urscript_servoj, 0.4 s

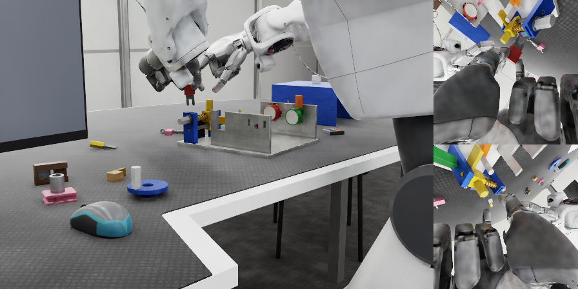R joints 78 -38 -3 89 -79 1 -18, 488 3 131, -5 50 -87, -100 -9 0, 30, tips -52 -77 196, -49 -115 196, -28 -79 94, -8 -80 88, 11 -86 81. L joints 120 -30 -69 101 -21 -46 7, 479 81 140, 10 -66 -74, 98 20 -5, 18, tips -47 85 188, -47 115 190, -26 85 90, -5 87 85, 13 92 75. Camera -397 926 251, 67 -72 -20, -73 -68 0
servoj([1.3659, -0.6568, -0.0550, 1.5611, -1.3795, 0.0168, -0.3080]) # right
rq_move(176) # right
set_thumb([-0.052, -0.077, 0.196]) # right
set_index([-0.049, -0.115, 0.196]) # right
set_middle([-0.028, -0.079, 0.094]) # right
set_ring([-0.008, -0.080, 0.088]) # right
set_little([0.011, -0.086, 0.081]) # right
servoj([2.0882, -0.5185, -1.1969, 1.7714, -0.3649, -0.8093, 0.1203]) # left
rq_move(207) # left
set_thumb([-0.047, 0.085, 0.188]) # left
set_index([-0.047, 0.115, 0.190]) # left
set_middle([-0.026, 0.085, 0.090]) # left
set_ring([-0.005, 0.087, 0.085]) # left
set_little([0.013, 0.092, 0.075]) # left

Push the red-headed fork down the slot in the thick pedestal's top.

rq_move(173) # right
set_index([-0.049, -0.114, 0.196]) # right
servoj([2.0655, -0.5079, -1.1915, 1.7424, -0.4366, -0.8300, 0.1121]) # left
rq_move(253) # left
